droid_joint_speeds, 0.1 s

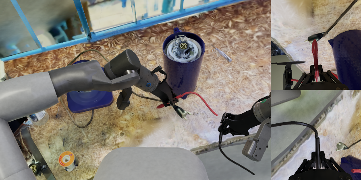R joints 115 71 -125 -106 2 -44 44, 364 -181 59, 2 56 -83, 26 80 55, 11. L joints -114 32 110 -97 89 -46 20, 438 -28 122, 17 -52 -84, 96 28 2, 10. Camera -4 -9 845, 54 13 -83, 9 -99 -9

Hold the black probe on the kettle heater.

[-0.11, 0.30, 0.00, -0.15, -0.12, -0.08, -0.37, 1.00, 0.05, -0.02, -0.08, 0.08, -0.20, 0.01, -0.14, 1.00]
